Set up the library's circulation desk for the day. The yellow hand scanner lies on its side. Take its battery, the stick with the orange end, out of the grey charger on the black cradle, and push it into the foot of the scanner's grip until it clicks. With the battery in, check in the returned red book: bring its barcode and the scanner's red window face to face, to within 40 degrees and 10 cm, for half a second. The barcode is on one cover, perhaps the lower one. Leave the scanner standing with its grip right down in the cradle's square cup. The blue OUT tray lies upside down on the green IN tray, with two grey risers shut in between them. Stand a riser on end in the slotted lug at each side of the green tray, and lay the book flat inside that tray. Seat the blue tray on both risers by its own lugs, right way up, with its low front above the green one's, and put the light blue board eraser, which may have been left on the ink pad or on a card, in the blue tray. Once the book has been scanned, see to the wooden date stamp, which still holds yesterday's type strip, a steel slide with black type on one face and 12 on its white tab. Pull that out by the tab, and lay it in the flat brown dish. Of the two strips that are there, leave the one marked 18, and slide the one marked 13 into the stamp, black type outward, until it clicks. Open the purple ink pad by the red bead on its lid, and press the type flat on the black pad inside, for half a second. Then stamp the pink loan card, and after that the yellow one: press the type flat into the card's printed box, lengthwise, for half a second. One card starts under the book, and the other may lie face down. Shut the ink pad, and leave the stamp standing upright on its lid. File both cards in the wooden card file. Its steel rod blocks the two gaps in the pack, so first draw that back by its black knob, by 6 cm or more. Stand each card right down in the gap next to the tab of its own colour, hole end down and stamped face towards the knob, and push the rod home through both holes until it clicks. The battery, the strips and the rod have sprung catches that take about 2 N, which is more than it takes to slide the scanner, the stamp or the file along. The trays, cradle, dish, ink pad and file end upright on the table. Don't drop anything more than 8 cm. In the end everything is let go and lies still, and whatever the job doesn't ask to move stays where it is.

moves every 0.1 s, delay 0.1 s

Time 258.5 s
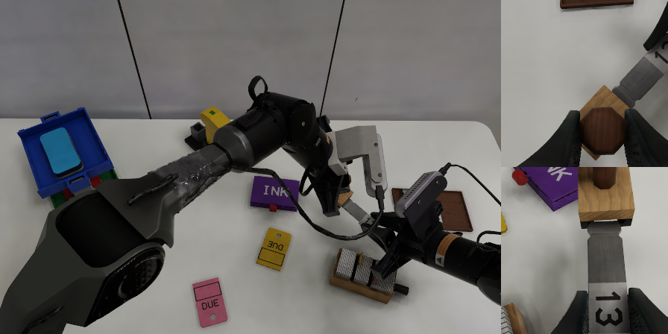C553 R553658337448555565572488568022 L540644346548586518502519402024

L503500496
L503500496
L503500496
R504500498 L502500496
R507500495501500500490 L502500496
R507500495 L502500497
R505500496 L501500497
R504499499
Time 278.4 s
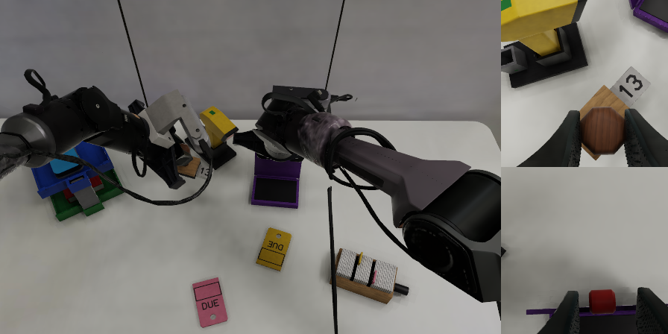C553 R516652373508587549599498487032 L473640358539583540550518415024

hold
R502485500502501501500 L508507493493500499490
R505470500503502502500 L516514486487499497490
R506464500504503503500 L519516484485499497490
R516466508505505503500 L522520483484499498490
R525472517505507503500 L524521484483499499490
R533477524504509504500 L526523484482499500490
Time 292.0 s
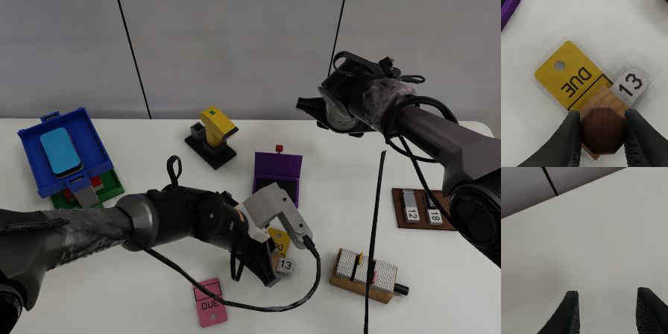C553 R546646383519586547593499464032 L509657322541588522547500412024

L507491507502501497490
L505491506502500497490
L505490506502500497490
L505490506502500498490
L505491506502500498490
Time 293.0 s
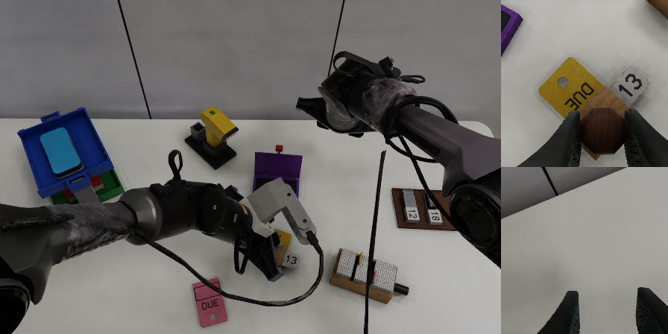C553 R546646383519586547593499464032 L511655324543587522545501411024

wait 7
L501505500
L502510501
L502509501
L500512500
L498513498499499501490
L497514498
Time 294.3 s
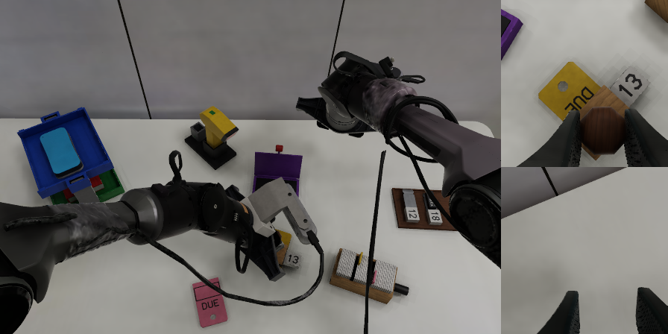C553 R546646383519586547593499464032 L512656324545587523545500411024

L495515496498500503490
L494516495497500503490
L494516493497500504490
L494515493497500504490
L494513494497500503490
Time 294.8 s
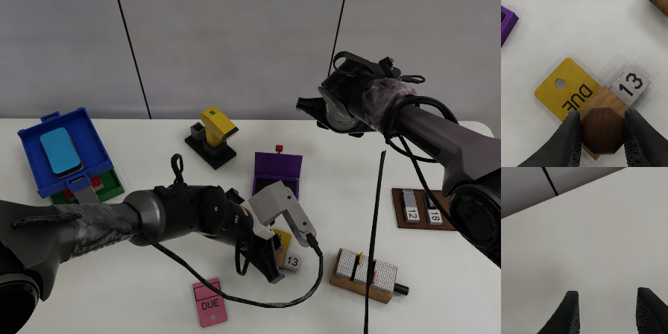C553 R546646383519586547593499464032 L511658324544587522545500411024

L495513494497501503490
L495513494497501503490
L495513494497501503490
L495513494497501503490
L495512494497501503490
L496511494498501503490
L496511495498500502490
L496510496
L496510495498501502490
L496510495498501502490
L496510495498500502490
L496510495497500502490
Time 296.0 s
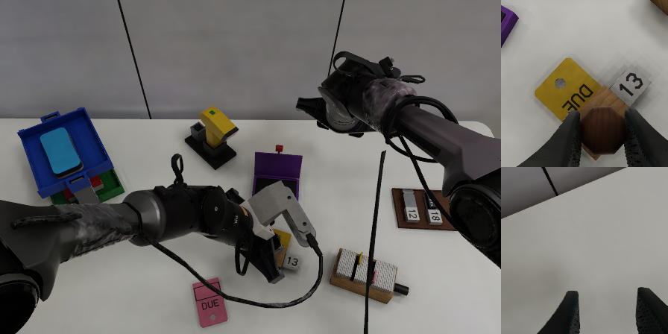C553 R546646383519586547593499464032 L511658324544587522545500411024

L495510495497500502490
R486499494500496500500 L497506498499499501490
R472497489500493500500 L500502501501499500490
R461496484500491500500 L501499504502499499490
R468496486500492500500 L500499504
R469494485501492500500 L498491503
R467492483501492500500 L496483502501498499490
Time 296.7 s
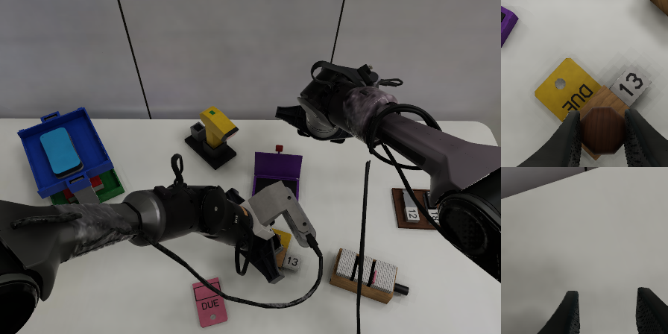C553 R535646379515587548596498472032 L511658324544587522544500410024

R464491481501491500500 L494476502
R473491486501494500500 L496477502
R473491484501493500500 L487474500503497498490
R471491482501493500500 L478472498504495498490
R467490479501491500500 L470469495503494498490
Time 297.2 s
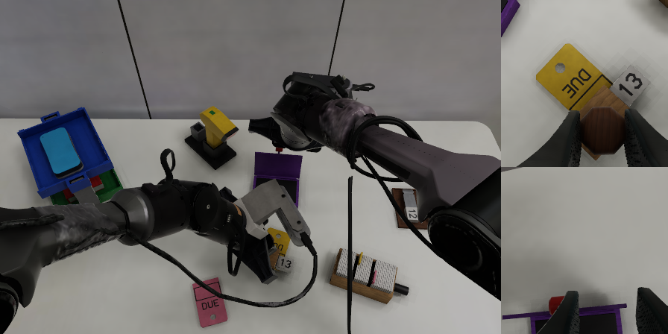C553 R522645373510587549598499482032 L507655322542588521545499411024

R475492484501493500500 L479475498503496497490
R487493491501496500500 L478477495503496497490
R497495497 L474477492504496497490
R502495500 L471476490503495497490
R502495500 L480478494503496497490
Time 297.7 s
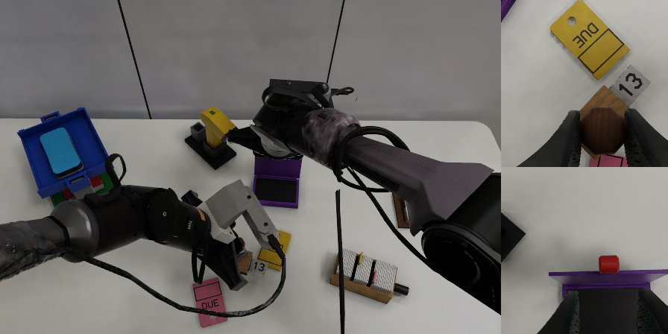C553 R514644368506586550599499490032 L495649317540589523550499414024

R502495500 L483481496503497497490
R502496500 L485483496504497498490
R502498500 L486485495504497498490
L488486496504497498490
L490487498503497497490
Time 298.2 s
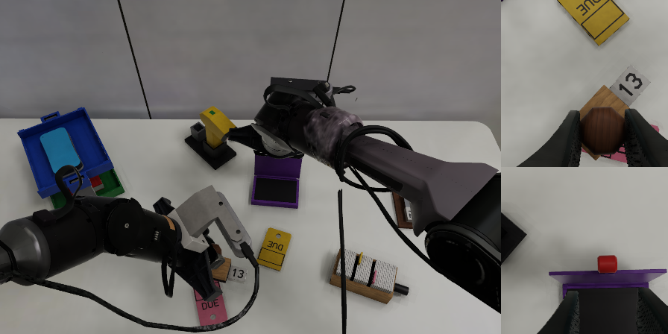C553 R514643368506586550599499490032 L487646313540588524553500415024

L493487499503498497490
L494487500504498498490
L495487500504498497490
L495487500504498497490
L495487501503498498490
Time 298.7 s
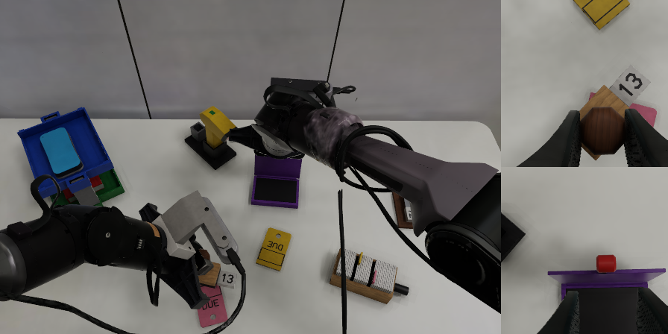C553 R515643368506586550599499490032 L483645311539588525555500416024

L498488503503499498490
L500489504503499498490
L501489505504499498490
L502489505504499497490
L502489505504499497490
L502489505504499498490
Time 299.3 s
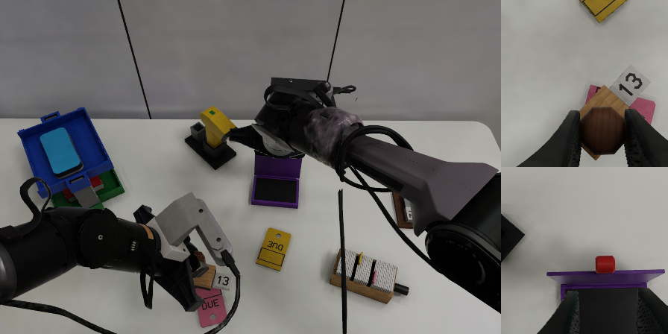C553 R515643368506586550599499490032 L482644310539589525555499417024

L502491505503499498490
L502493504503499498490
L501495504
L501497503
L501499502
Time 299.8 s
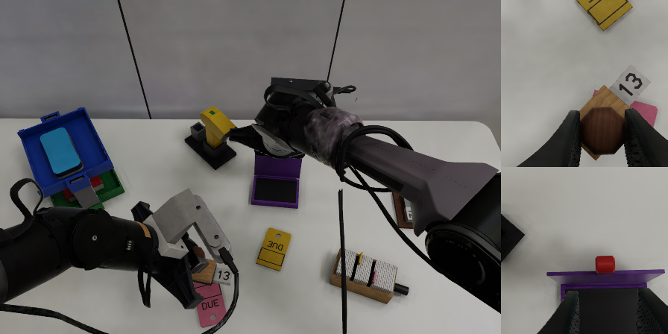C553 R515643368506586550599499490032 L482642311540587528556501417024

hold
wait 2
R501507505
R503512509
R503516512
R501515510
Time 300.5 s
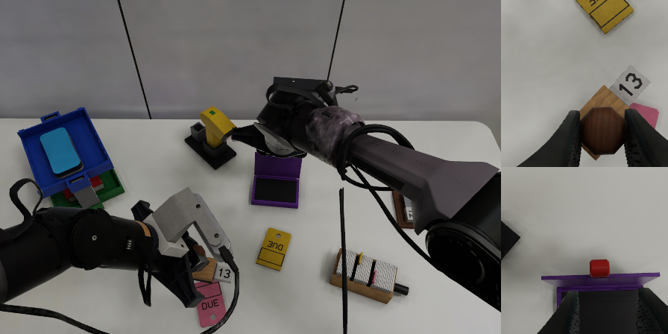C553 R516644369507586550599498489032 L482642311541587529556501417024

R497514510
R495511510
R494510510
R495509510501500501500
R495509510
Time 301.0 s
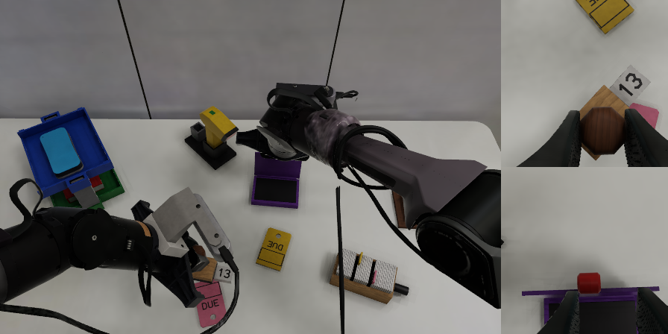C553 R518649371509587549599497488032 L482642311541587529556501417024

R495509509
R496508508
R495506507
R496505505
R496504505
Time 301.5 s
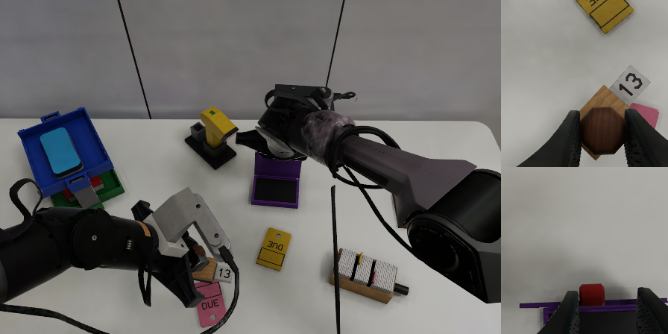C553 R518651372509587549599496488032 L482642311541587529556501417024

R496502505
R496502504501499502468
R495502504502499502468
R497503503501500501482
R498503502500500501487
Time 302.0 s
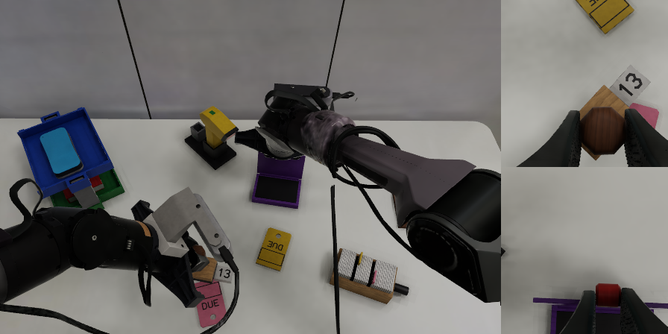C553 R517651373508586550599497489014 L482642311541587529556501417024

R498502501500500501487
R498502499500500501487
R498502499
R498502499
R498502499
R498501499
R499501499
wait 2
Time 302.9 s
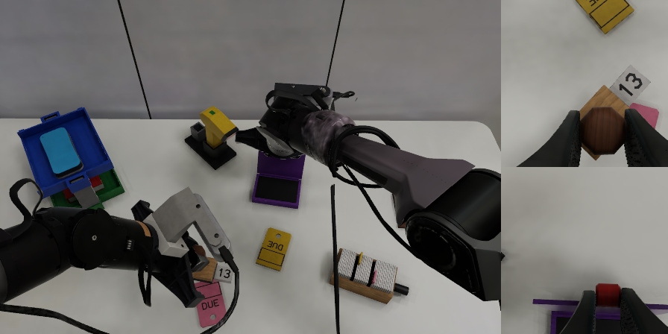C553 R517651374508586550599498489014 L482642311541587529556501417024

hold
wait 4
R498499492499504500490
R496497485499507500490
R495497479499507500490
R495498475499504500490
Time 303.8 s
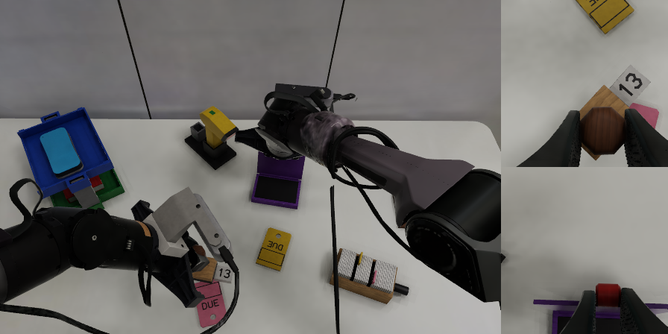C553 R517651373509586550599499485014 L482642311541587529556501417024

R494500474
R495502475
R495504478
R496506480
R497508482
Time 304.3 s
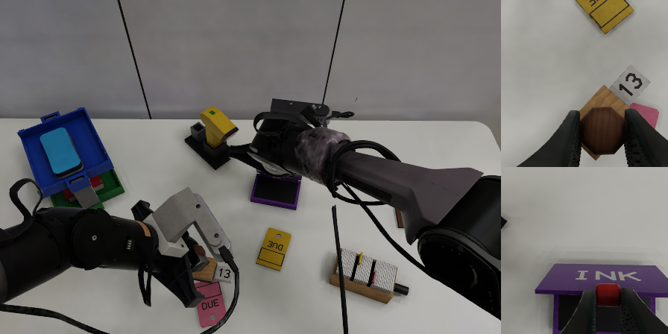C553 R515651363510586549598499483014 L482642311541587529556501417024

R497509483
R498510485
R498511487
R499511490
R499510492
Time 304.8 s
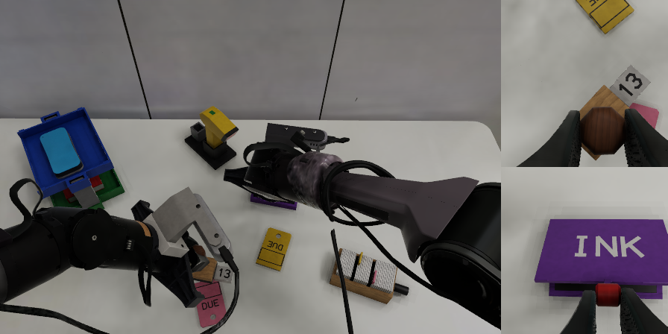C553 R513657355510587548598499482014 L482642311541587529556501417024

R500511493
R500512494
R501508497
R501508498
R502508499
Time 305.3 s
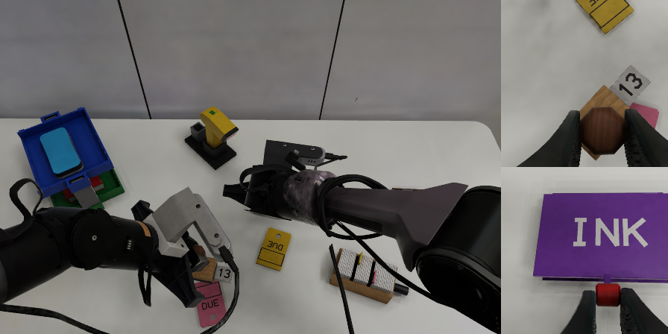C553 R512662351509587549598500482014 L482642311541587529556501417024

R502509499
R502506500
R502505501
R502505501
R502506501
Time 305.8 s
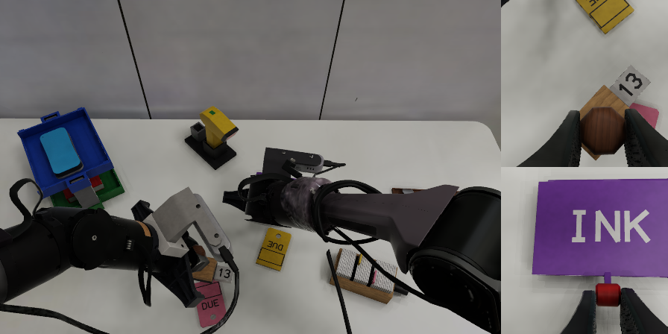C553 R512666350509587549598500482014 L482642311541587529556501417024

R502507501
R502506501
R503503502
R503503502
R503503501
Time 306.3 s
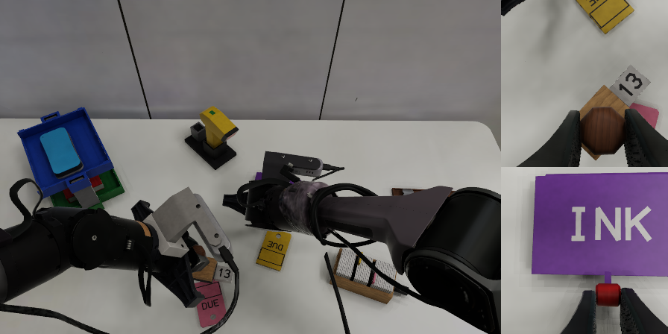C553 R512667350509586550598500482014 L482642311541587529556501417024

R502503501
R502502501
R502502501
R502502501
R501502501
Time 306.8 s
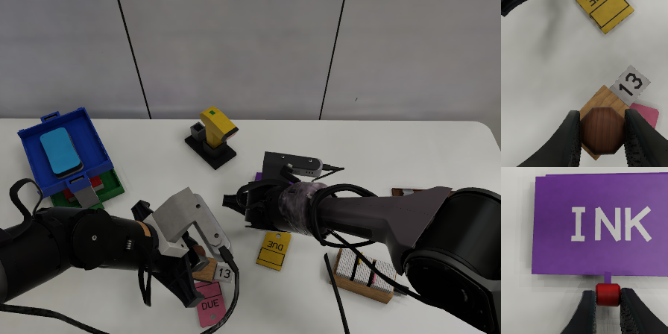C553 R512667350509586550598500483014 L482642311541587529556501417024

hold
R501500499
R500499498
R500500498500500500519
R501500499500500500519
R502500499500500500515
R500496501
R499493502
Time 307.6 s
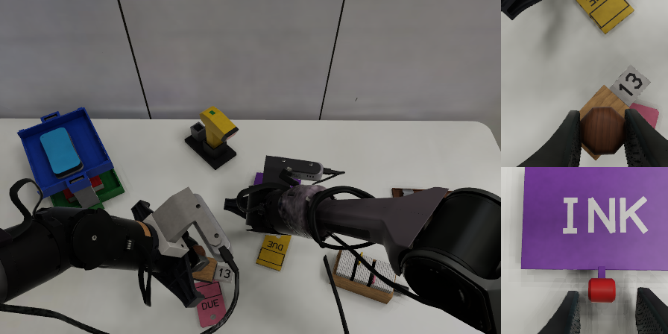C553 R513669349510587549598499482032 L482642311541587529556501417024

R499493502
R499494502
R506483495501501500500
R513472488501503500500
R516469486500504500500
R527476485499506500500 L508497512
R536483484498508499500 L516494523
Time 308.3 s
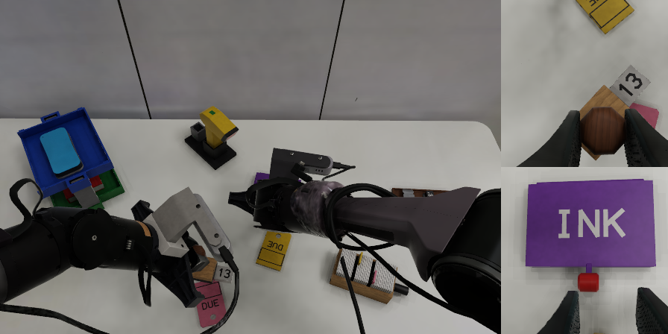C553 R515661348509586551598501481032 L483642311541587529556501417024

R543488485498509499500 L522492532
R535492490499508499500 L516494523
R536492489499509499500 L517497523
R538492486499509499500 L519499525498501500490
R544490484499509499500 L523498530
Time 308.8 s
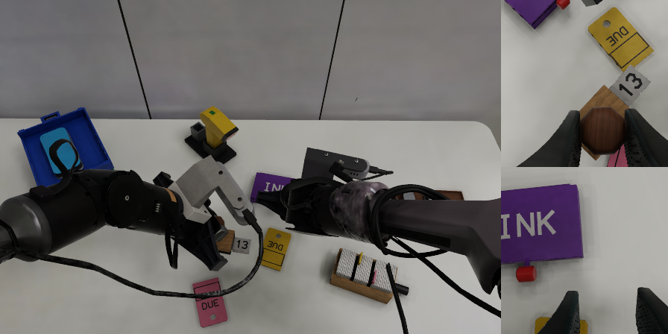C553 R528656342513586549596501473032 L490640323541586530557501418024

R535493488499507499500 L517498521
R534493487500507498500 L517500522
R536494484500508498500 L518502525
R542494481500509499500 L522503530
R534495486499508499500 L516502521
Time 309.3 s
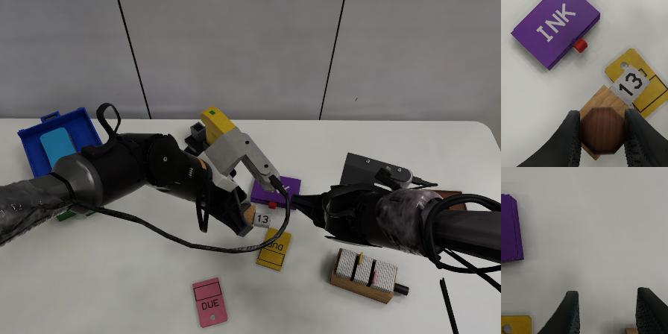C553 R542652336517586548593501464032 L499640335542586529557500418024

R520497492499505499500 L517504522
R509499497 L519507525
R506501497 L523509530
R506501497 L516506520
R506501497 L516508519
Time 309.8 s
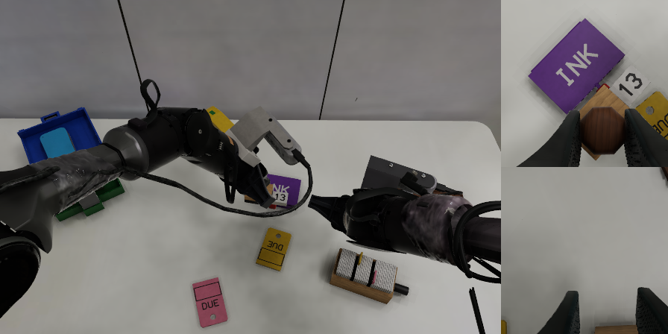C553 R547651334519586547592502460032 L506643348542586529557500418024

R506501498 L516509519
R505501498 L517510521
R503500498 L514509517500501501490
R502500498 L511510511
L508510507
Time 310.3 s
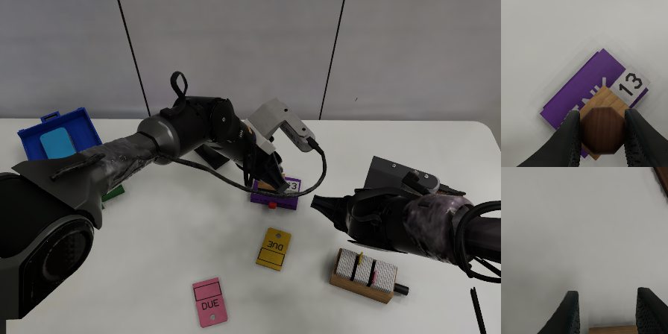C553 R548651334520586546591500459032 L512648357542586528557500418024

L506509504
L505507503
L505504503
L504503502
L503503501
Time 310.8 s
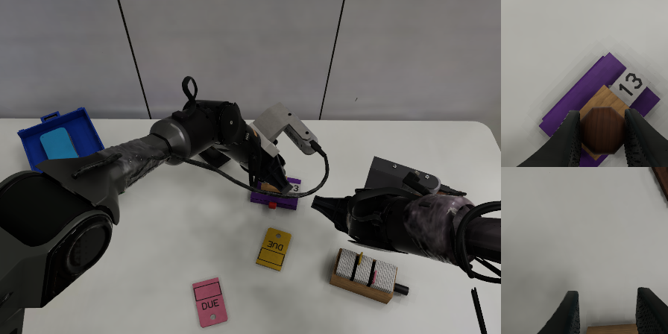C553 R549651334521586546591500459032 L514653359541587527557499418024

L503504501
L503503500
L502502499
L502501498
L502501497
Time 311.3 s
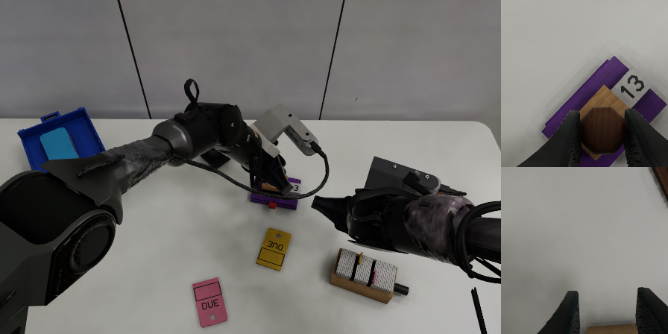C553 R549651334521586546591500459032 L514654360541587529557500418024

L501502497
L502501497
L502502497
L501501497
L501501497
L500501498
L500501498
L500501498
L500501498
L500501498
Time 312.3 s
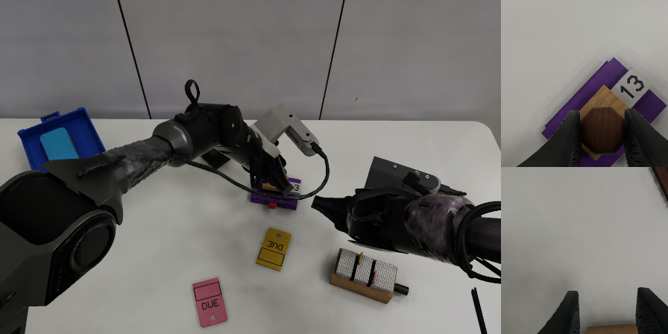C553 R549651334521586546591500459032 L514654360541586529556501417024

L500501498
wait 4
R507504508498492498500 L500501499500499501517
R515508515496485497500 L500501499500499501517
R519509519496481496500 L496487495501501500514
R517509519497479497500 L491470495503504499500
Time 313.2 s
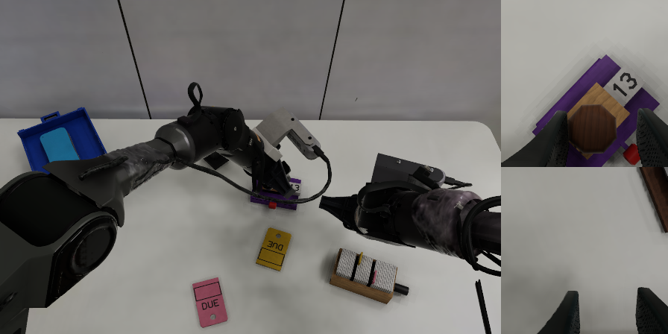C553 R553652336521587545594495466032 L515655358541587527556500417039

R512507516498482498500 L489463496503504499500
R515506516499481498500 L503463495505510497500
R519506517499479497500 L516468493506515495500
R525506517500477495500 L524477488507520494500
R526505517500476494500 L528480485507523494500
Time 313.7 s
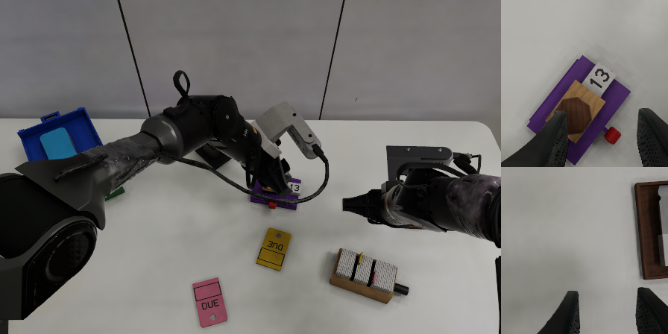C553 R562655342514588545599489492032 L516647353546586524545500411039

R527504514501476493500 L528486480506524494537
R527503512502475492500 L527491477505523494537
R526502508502476491500 L525499474503523494522
R526501506502477491500 L523505472502523495500
R523500502501477490500 L521511469501523495500
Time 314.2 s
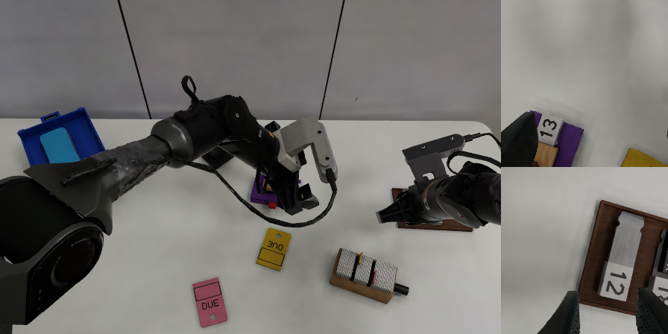C553 R576658345510588546594477524032 L526644343558581511514503401076

R521499499500478490500 L519514467501523495500
R516499495499479491500 L517517466500522494500
R512499492498480492500 L515520465499522494500
R506499494499485495500 L511516474499516495500
R502499492498487496500 L508519475498514495500
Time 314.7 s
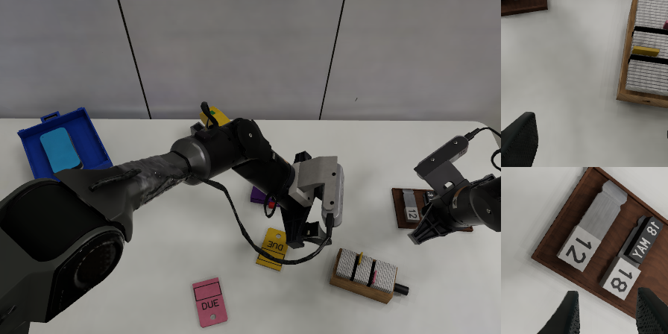C553 R584659342507589544579468552032 L533651330564576491484502401076

R499500490497487496500 L507522474497513495500
R499501487496487496500 L507525473496514495500
R493504479493485497500 L505517481497510496500
R488505473491483498500 L503507491499505498500
R482506467488481500500
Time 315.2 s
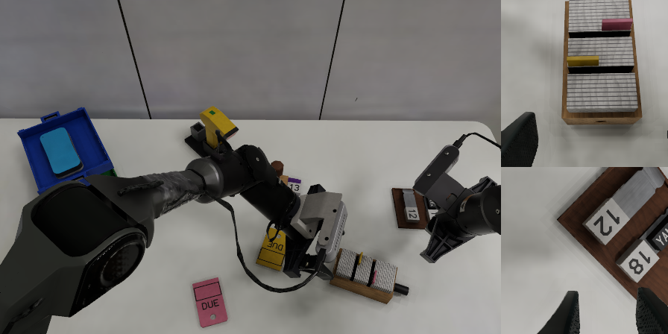C553 R583659335503592539566469568032 L535660320565573477467499405076

R477506464487481502500 L501498502
R482504475491487502500 L500498503
R481503475492488503500 L500498503
R480503476492490503500 L500498503
R479503475491489504500 L500498502
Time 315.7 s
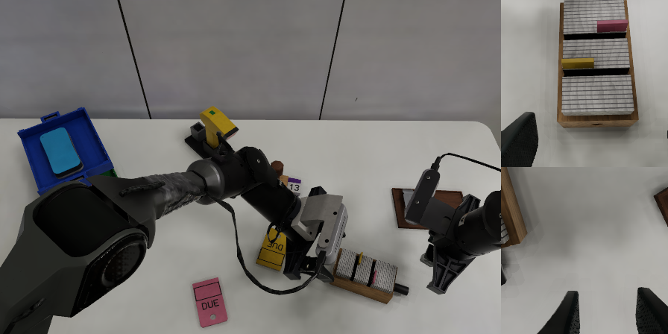C553 R577661323495597525550481584032 L536660319565572476467499406076

R481502477492491504500 L500498502
R485501481494492503500 L500498502
R487501485495494503500 L500498502
R489501488496495502500 L500498502
R491501490497496502500 L500499502
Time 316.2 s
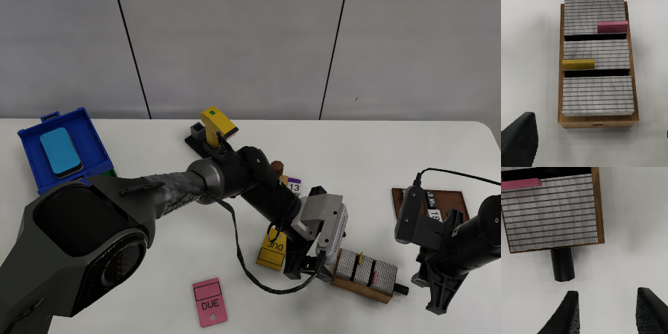C553 R571661314489598514540491591032 L536660319565572476467499406076

R492500491497497502500
R493500492497497502500
R493500493498497502500
R493500493498497502500
R494500495
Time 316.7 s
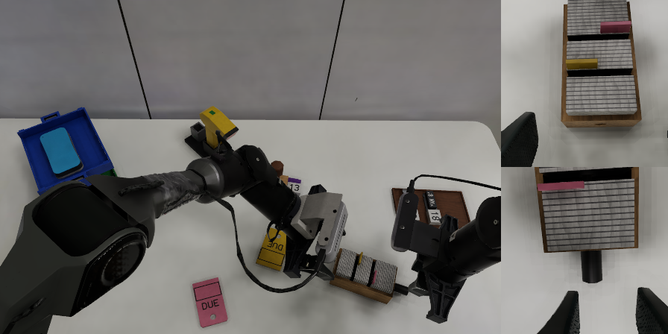C553 R568661311486599510536496593032 L536660320565572477467499406076

R496500497
R497501499
R498501500
R498500500
R498500500
R498500500
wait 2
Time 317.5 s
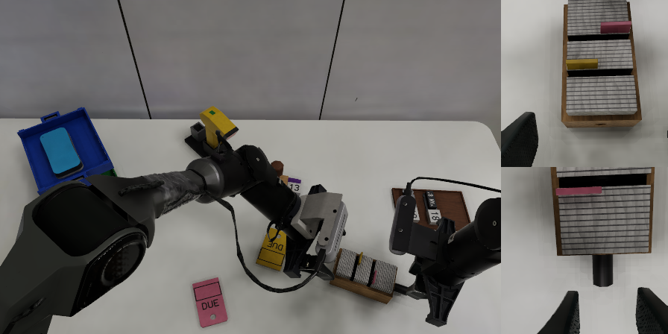C553 R567661310485598509535497594032 L536660320565572477467500406076

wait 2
R498508501 L505505498
R496514502 L510509496
R495518501 L512512495
R497513503 L511509495
R498512504 L510507497
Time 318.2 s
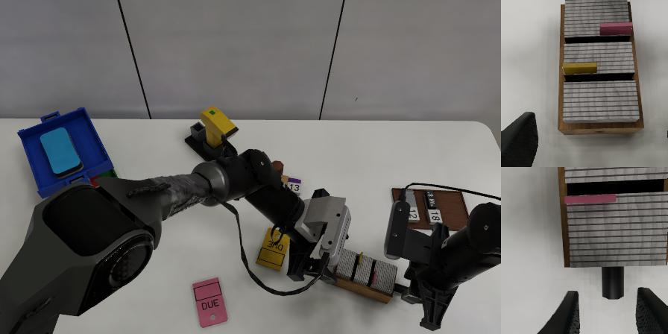C553 R566665309484599507535499594032 L537662319565572476466498406076

R498511504 L509506498
R499512504 L509507498
R499511503 L509507498
R499511503 L509507498
R499511503 L509507498
